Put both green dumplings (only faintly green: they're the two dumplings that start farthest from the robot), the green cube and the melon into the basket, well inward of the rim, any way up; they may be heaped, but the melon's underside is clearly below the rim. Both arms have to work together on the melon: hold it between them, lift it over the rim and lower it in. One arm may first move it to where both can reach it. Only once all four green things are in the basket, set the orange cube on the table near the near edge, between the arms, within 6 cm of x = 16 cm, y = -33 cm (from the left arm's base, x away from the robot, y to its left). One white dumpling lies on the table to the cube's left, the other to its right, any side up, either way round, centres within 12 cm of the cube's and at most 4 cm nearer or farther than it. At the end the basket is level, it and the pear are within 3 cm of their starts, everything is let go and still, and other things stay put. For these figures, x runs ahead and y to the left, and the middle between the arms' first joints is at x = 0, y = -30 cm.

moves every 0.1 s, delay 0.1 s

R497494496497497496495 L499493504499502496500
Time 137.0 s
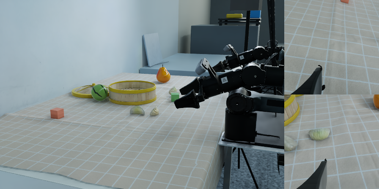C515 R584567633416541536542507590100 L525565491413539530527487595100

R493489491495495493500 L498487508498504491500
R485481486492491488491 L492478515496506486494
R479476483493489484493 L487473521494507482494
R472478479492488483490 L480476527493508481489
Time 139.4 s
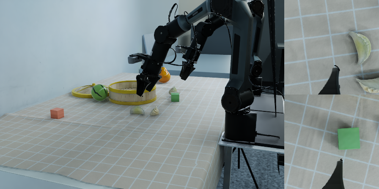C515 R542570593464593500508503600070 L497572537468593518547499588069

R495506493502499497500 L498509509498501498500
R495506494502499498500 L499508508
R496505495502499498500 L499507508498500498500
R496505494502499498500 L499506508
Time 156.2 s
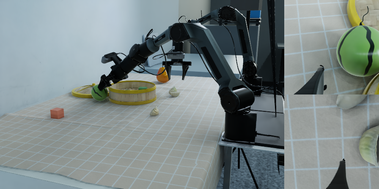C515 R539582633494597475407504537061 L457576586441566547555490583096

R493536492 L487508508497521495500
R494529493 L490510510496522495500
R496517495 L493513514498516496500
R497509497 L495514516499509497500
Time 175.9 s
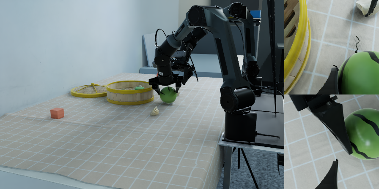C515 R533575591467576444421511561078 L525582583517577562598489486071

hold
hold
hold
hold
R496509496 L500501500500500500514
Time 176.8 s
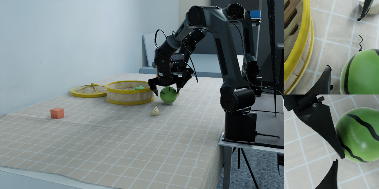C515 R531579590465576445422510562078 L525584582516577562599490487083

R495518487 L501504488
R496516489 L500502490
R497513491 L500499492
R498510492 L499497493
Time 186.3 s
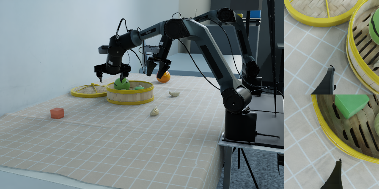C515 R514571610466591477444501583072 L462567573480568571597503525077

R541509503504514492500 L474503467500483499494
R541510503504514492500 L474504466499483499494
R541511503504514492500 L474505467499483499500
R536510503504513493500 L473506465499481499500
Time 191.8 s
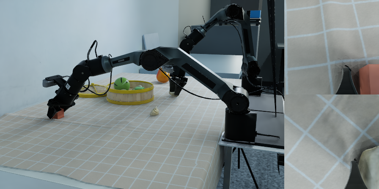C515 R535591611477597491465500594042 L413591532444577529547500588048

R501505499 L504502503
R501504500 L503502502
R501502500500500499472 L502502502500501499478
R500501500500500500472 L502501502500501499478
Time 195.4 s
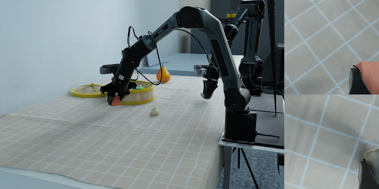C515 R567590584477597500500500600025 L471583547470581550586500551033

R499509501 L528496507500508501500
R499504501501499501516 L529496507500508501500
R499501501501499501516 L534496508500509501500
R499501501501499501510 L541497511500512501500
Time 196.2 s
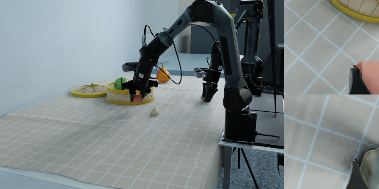C515 R567592584476597500500499600041 L493582553482582555595500532033

L530498507500508501500
R501492500 L531498507500509501500
R503483500 L534498508500509500500
R504476500 L541499509500511500500
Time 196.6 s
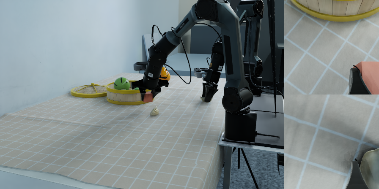C515 R567591584475597500499499600041 L504582556488582556598500521033

R502479500 L529499506500508500500
R504479504499503500500 L530499506500508500500
R506477508499505500500 L534499508500509500500
R507473511499506500500 L542500509500511500500
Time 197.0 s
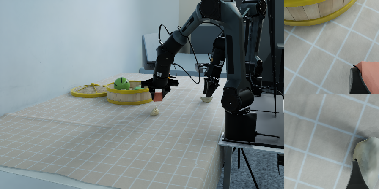C515 R569585586475597501501499600041 L515582559494582556599500511033

R505480509499505500500 L530499506500508501500
R509482517499508500500 L530499506500508501500
R512481527499511500500 L533500507500509501500
R516479535499514500500 L540501509499511500500
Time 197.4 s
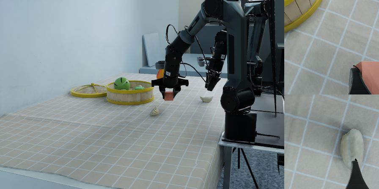C515 R571579590474597502508500600041 L527582562501583556600500499033

R515487527500511499500 L529500505500508500500
R514491522500508498500 L529500505500507500500
R512493519499508499500 L533501506500509500500
R512493521499508499500 L541502509499510500500
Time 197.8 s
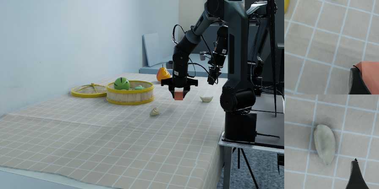C515 R575575599475597506519499598041 L538583565507583555599500488033

R509495515499506499500 L529501505500507500500
R507497509499503499500 L529503505500507500500
R504498503 L531504506500508500500
R503498501 L534504507499509500500
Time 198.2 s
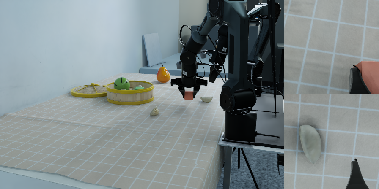C515 R577574603476597507523499597041 L549583568513583554598499478033

R502498500 L528505505499507500500
R502498501 L522509503499505500500
R502499501 L517511503499503500500
R502499500 L515512502499502500500
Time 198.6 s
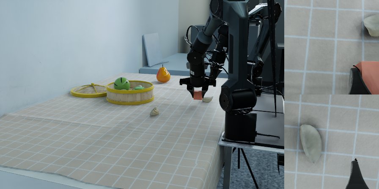C515 R577574603476597506524500597041 L558585570517583553596499470033

L513511501499502500500
L510510500
L505511498
L502513497
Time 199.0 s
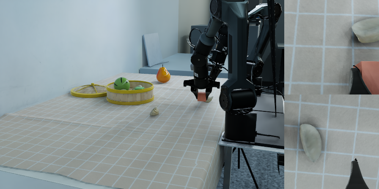C515 R577574603476597506524500597041 L561587571518583553595499469033

L501514497
L501513497
L501512497
L500509496
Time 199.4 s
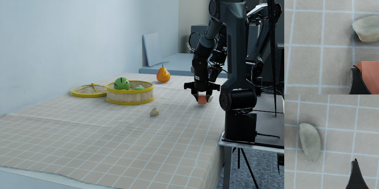C515 R577574603476597506524500597041 L561589572518583553595499469033

L500507496
L500505496
L500505496
L500505496
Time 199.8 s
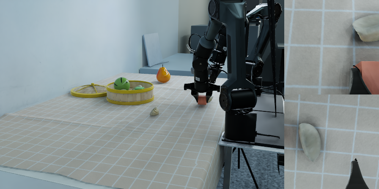C515 R577574603476597506524500597041 L561590571518583553595499469033

L500505496
L500504497
L500503498
hold
hold
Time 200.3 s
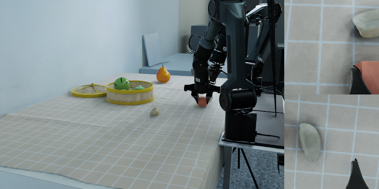C515 R577574603476597506524500597041 L561591571518584552595499469033

hold
hold
L500500500500501500517
L500500500500501500517
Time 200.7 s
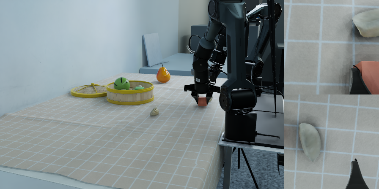C515 R577574603476597506524500597041 L561591571518584552595499469039

L500500500500500500510
hold
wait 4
L498489497
L497478493
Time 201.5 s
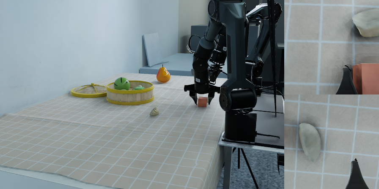C515 R577574603476597506524500597041 L561591570518584552595499469049

L491472489499500501500
L486470486
L477476482497501501506
L470480480496502501506
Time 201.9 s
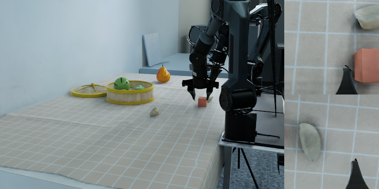C515 R577574603476597506524500597041 L556584566517585550595500469051

L469483480495502501500
L468486480495502502506
L467487479494502502506
L467488479494502502500
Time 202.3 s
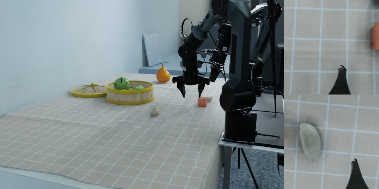C515 R577574603476597506524500597041 L545581559516589543595499468059

L465489478494501503507
L464490478494501503507
L465491478495502503500
L465493478494503502500
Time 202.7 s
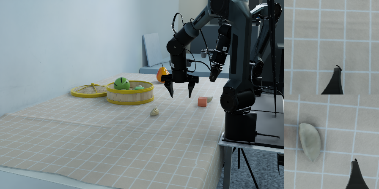C515 R577574603476597506524500597041 L533578552513592538595499469065

L465495477493503502500
L465497478493503502500
L467497478493503502500
L470497481494503502500
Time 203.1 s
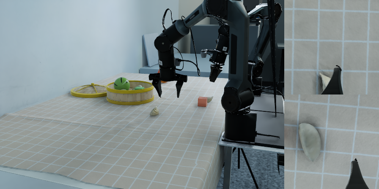C515 R577574603476597506524500597041 L520577545511594532595499468065

L475498483495503501500
L480498486496502501500
L484498489496502501500
L487498491497502501500
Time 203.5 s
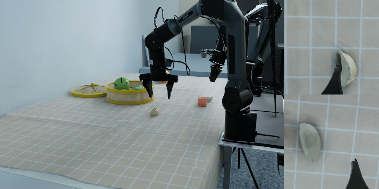C515 R577574603476597506524500597041 L513577540510596527594499467065

L489498492497502500500
L491498493498502500500
L492498494
L492498494498502500500
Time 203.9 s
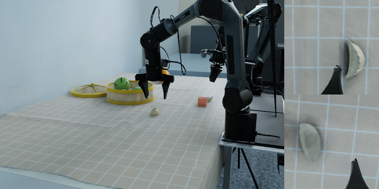C515 R577574603476597506524500597041 L509577538510596526594499466065

L492499494497501500500
L493499494
L496498496
L498498497
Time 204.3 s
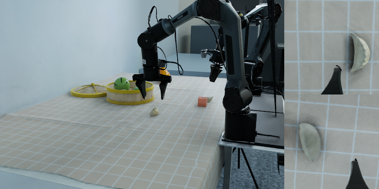C515 R577574603476597506524500597041 L507577537510597524594499466065

L499498498
L500498499
L500499499
L500499499
L500499499
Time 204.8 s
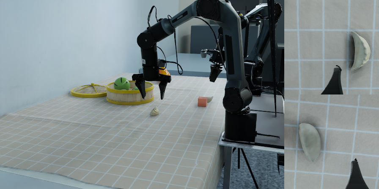C515 R577574603476597506524500597041 L507577537510597523594499466065

hold
hold
hold
hold
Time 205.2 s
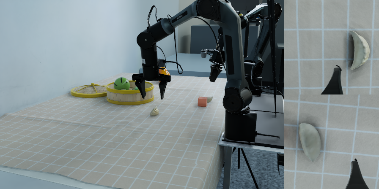C515 R577574603476597506524500597041 L507577537510597523594498465065

L501511504500497500496
L502522507500493500500
L502520506500493501500
L503521507501494501495
L503520508501496501495
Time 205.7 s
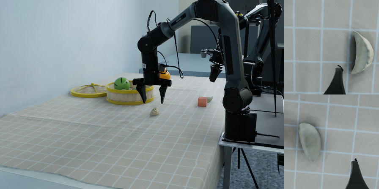C515 R577574603476597506524500597041 L508582537509597522595498470060

L503521508501497500500
L503518508501497500500
L503515507501497500500
L502509505
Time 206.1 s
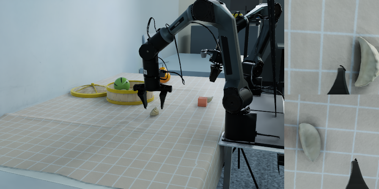C515 R577574603476597506524500597041 L508588539509597522596498471058

L502508504
L502509504
L503511505
L503511505
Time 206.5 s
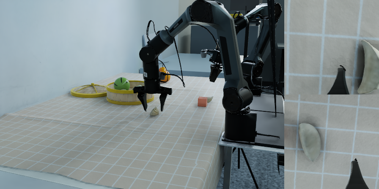C515 R577574603476597506524500597041 L508590540508597522596498472058

L503510504
L503507503501499500484
L503504503501499500484
L503503502501499500493
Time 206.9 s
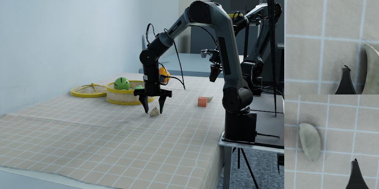C515 R577574603476597506524500597041 L508592540508597523596498473043

L503502502
L502502502
L502502502
L502502502501500500471
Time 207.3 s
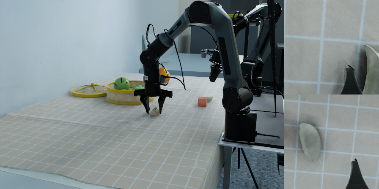C515 R577574603476597506524500597041 L509592541508597523596498473043

L501501501500500500471
L501500501500500500485
L500500500500500500494
L500500500500500500494
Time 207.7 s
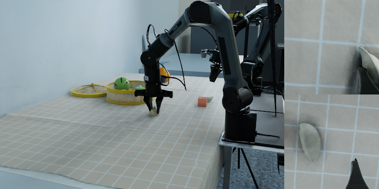C515 R577574603476597506524500597041 L509593541508597523596498473020

L500500500500500500494
L500500500500500500504
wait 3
L501490500
L503481500
L515476504
L527473509
L526478508
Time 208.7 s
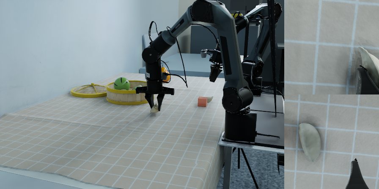C515 R577574603476597506524500597041 L512588543507597524596499473020

L532485506
L536489506
L541491509
L528492507
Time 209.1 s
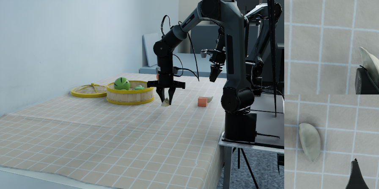C515 R577574603476597506524500597041 L525585545509597523596497472020

L527494507
L530495509
L536495511
L525495509
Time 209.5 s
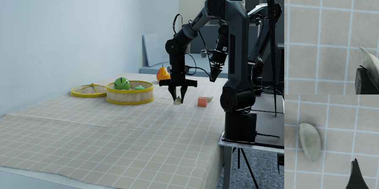C515 R577574603476597506524500597041 L536584548510597522596497472020

L525498509
L528500510
L531501510
L524500508
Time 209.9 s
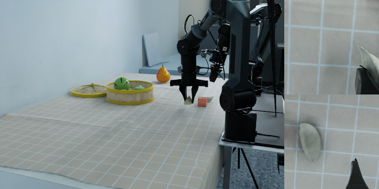C515 R577574603476597506524500597041 L547585551509597521596497472020

L517503507
L513505506
L510506506
L508507505
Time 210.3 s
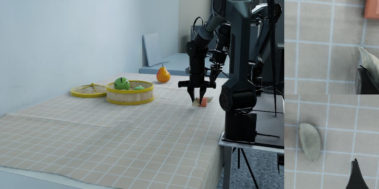C515 R577574603476597506524500597041 L553587552508597523596498473020

L504505503
L501506502
L499507501
L499508501
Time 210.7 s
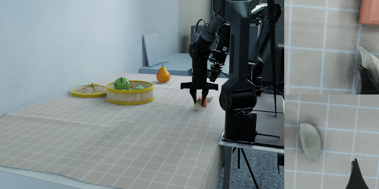C515 R577574603476597506524500597041 L554589553508597523596499473020

L499509501
L500509501
L500506501
L500503501
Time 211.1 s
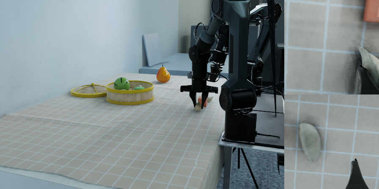C515 R577574603476597506524500597041 L554592553507597523597499474020

hold
hold
hold
L500500501500500500520
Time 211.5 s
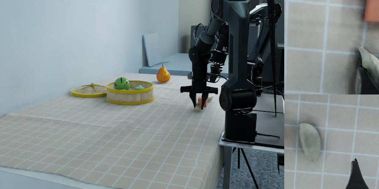C515 R577574603476597506524500597041 L554592553507597523596499474020

L500500501500500500520
L500500501500500500512
hold
hold
